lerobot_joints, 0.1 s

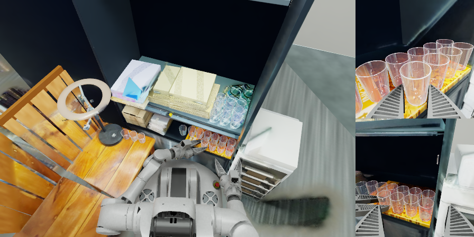R joints -143 5 9 -166 4 -25 7, 358 -268 169, 93 -2 -36, -2 -100 2, 118. L joints 67 16 29 -106 -4 30 -32, 521 -149 40, 47 -80 -38, -86 -51 0, 44. Camera -125 -29 1279, 56 4 -82, 5 -100 -1
{"right_j1.pos": -142.6, "right_j2.pos": 5.0, "right_j3.pos": 9.0, "right_j4.pos": -166.4, "right_j5.pos": 3.6, "right_j6.pos": -24.8, "right_j7.pos": 6.5, "right_grip.pos": 99, "left_j1.pos": 66.8, "left_j2.pos": 16.5, "left_j3.pos": 29.0, "left_j4.pos": -106.1, "left_j5.pos": -4.4, "left_j6.pos": 29.6, "left_j7.pos": -31.9, "left_grip.pos": 37}

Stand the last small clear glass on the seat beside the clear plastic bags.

{"right_j1.pos": -142.6, "right_j2.pos": 5.0, "right_j3.pos": 9.0, "right_j4.pos": -166.4, "right_j5.pos": 3.6, "right_j6.pos": -24.8, "right_j7.pos": 6.5, "right_grip.pos": 99, "left_j1.pos": 67.1, "left_j2.pos": 16.8, "left_j3.pos": 28.7, "left_j4.pos": -107.7, "left_j5.pos": -4.6, "left_j6.pos": 30.8, "left_j7.pos": -32.0, "left_grip.pos": 33}
